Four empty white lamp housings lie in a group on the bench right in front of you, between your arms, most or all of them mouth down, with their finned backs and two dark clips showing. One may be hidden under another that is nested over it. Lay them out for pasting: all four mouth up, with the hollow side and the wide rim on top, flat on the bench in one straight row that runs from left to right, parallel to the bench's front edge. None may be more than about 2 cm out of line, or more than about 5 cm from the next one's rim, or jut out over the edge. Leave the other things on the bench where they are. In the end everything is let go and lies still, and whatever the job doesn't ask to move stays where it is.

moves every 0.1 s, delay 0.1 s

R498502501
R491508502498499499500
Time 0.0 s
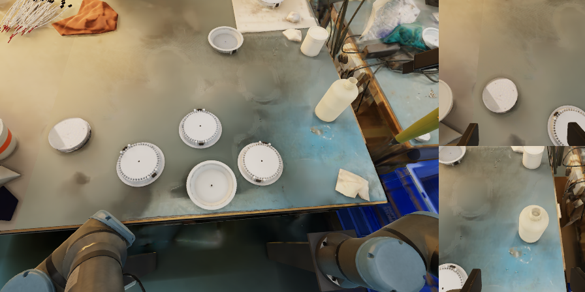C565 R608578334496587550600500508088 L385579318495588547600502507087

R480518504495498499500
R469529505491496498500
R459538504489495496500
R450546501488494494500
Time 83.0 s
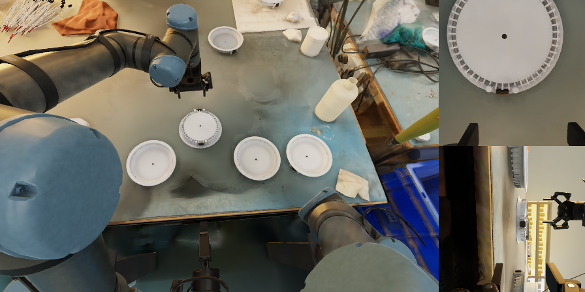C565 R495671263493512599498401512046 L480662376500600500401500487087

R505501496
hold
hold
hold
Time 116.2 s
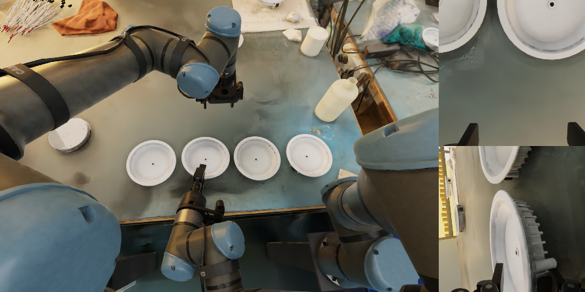C565 R491672307516547587492588454046 L504651358500600500400500492087

R497501484
R498500485
R498500487
R498500489
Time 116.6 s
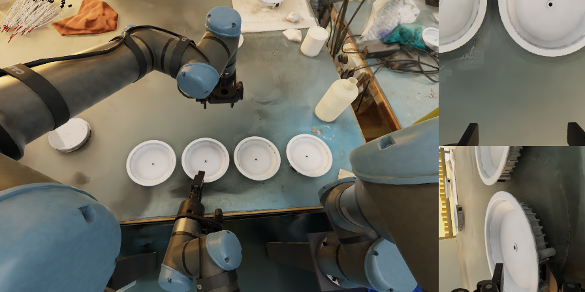C565 R490672302516547587492588454046 L504651358500600500400500492087

R498497489
R498493487
R498488490
R498485493
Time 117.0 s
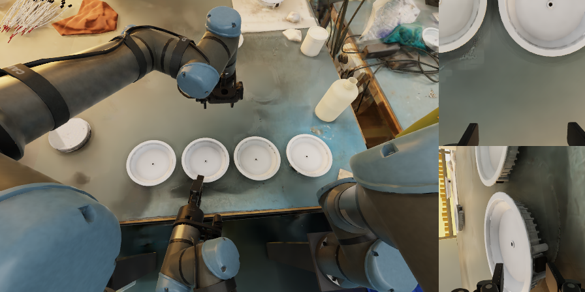C565 R489671298516547587492588454046 L504651358500600500400500492087

R499484496
R499484496
R499490497
R499495498
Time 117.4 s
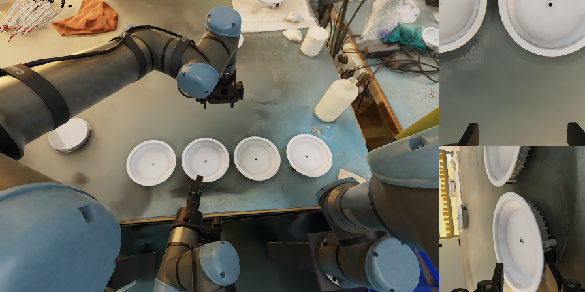C565 R489665296516547587492588454046 L504651358500600500400500492087

hold
hold
hold
R503495498500500500540
R507491496500500500540
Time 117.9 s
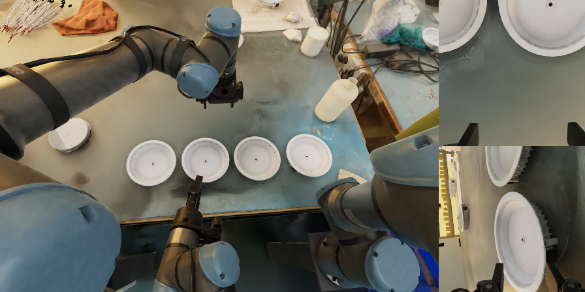C565 R489665296516547587492588454046 L504651358500600500400500492087

R509488495500500500540
R510488495500500500529
R509488495500500500517
R510488495500500500505
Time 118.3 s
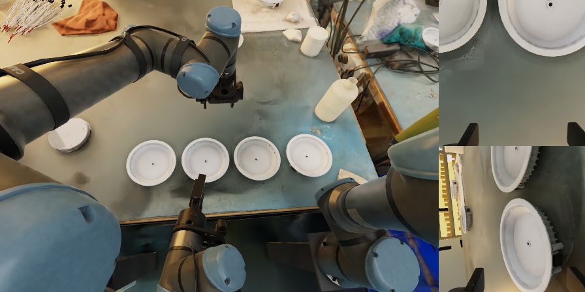C565 R492661294516547587492588454085 L504651358500600500400500492087

R509488495
R510488495
R506492497
R503497499
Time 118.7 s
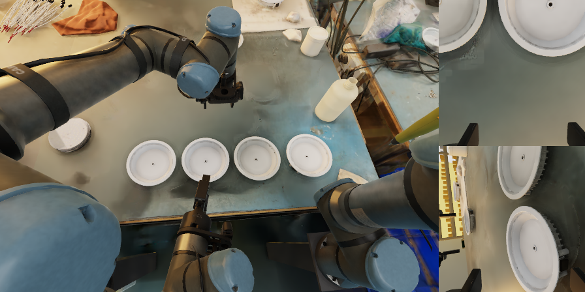C565 R495656292516547587492588454088 L504651358500600500400500492087

hold
hold
hold
hold
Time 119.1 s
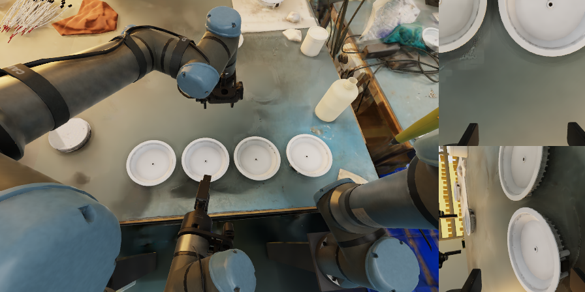C565 R495656292516547587492588454088 L504651358500600500400500492087

hold
hold
hold
hold
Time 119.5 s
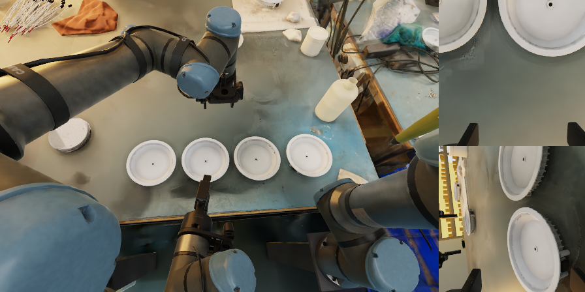C565 R495656292516547587492588454088 L504651358500600500400500492087

hold
hold
hold
hold
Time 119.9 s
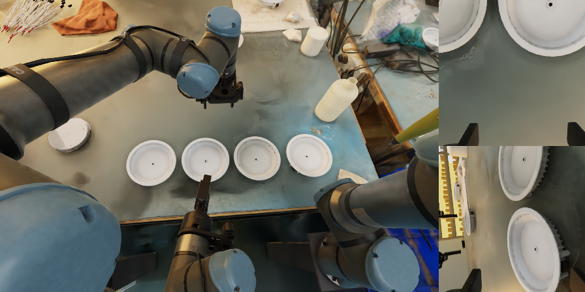C565 R495656292516547587492588454088 L504651358500600500400500492087

done
